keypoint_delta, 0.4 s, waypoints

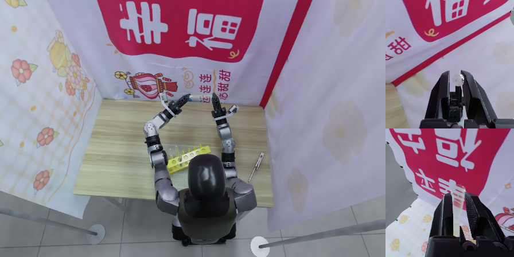R 86 791 622, -27 -51 82, -4 86 52, 15. L -29 788 622, 75 -33 57, 1 -86 -51, 13. Camera 1137, -1 87 50, 100 1 0

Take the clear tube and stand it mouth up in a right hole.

R499499500499509506500495497 L499501500499513509500491495
